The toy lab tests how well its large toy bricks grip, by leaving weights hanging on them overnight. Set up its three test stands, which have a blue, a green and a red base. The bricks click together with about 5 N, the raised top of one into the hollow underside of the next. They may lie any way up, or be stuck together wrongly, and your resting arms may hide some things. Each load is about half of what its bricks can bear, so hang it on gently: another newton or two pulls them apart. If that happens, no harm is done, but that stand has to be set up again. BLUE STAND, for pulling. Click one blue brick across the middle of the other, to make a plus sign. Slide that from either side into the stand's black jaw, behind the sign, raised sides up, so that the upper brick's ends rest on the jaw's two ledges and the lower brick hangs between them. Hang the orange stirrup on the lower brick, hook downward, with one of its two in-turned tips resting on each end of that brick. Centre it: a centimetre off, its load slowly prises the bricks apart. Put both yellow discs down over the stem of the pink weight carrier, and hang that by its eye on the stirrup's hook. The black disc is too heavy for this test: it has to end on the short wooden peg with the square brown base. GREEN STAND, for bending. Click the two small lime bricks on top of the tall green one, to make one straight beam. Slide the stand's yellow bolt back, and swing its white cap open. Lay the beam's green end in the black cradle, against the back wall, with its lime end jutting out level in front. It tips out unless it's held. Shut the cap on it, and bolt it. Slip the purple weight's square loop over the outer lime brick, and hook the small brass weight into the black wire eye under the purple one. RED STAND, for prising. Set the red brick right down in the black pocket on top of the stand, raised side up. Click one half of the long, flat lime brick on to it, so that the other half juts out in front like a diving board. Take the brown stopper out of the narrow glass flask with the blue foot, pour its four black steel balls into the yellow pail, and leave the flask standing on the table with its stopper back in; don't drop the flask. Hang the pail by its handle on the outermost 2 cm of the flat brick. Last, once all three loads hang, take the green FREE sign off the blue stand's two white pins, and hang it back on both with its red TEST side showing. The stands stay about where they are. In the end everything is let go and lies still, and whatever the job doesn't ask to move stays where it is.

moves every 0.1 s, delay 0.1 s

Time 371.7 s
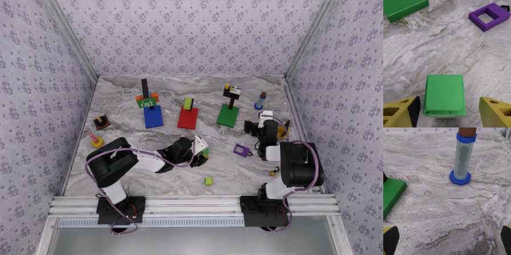C560 R582722391511538592599496490093 L512730355570562536547497412054

L504499503
L502498502
L501498502502498500466
L501498502502498500466
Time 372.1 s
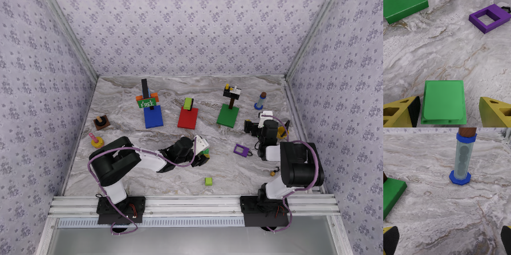C560 R582722391511538592599496490093 L513730356570561536547498412037

L501499502501498500483
L500499502501499500490
L500499502501499500490
L500500502501499500490
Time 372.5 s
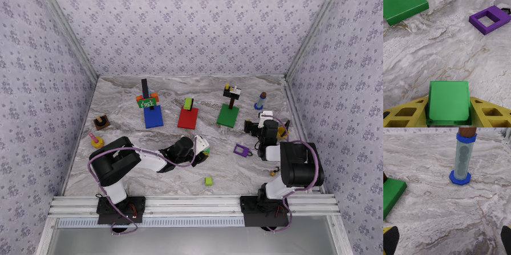C560 R582722391511538592599496490093 L513730356570561536547498412031

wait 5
L500499502
hold
hold
hold
L499495499
L498490498
L497482498
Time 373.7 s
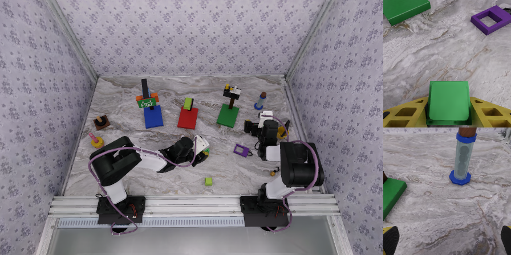C560 R582722391511538592599496490093 L513730356570561537548498412031

L497475498
L497476499499501499490
L496482500498502498490
L492488499497503501490
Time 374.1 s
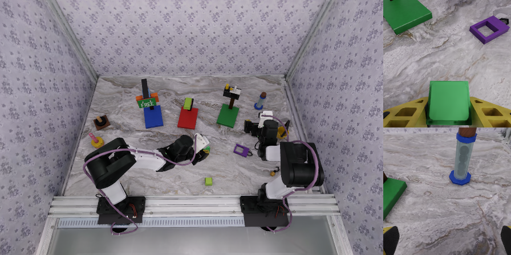C560 R582722391511538592599496490093 L514724357571559538548499412031

L490489497497504503490
L491487497498505503490
L495486497501506502490
L491490496501509504490
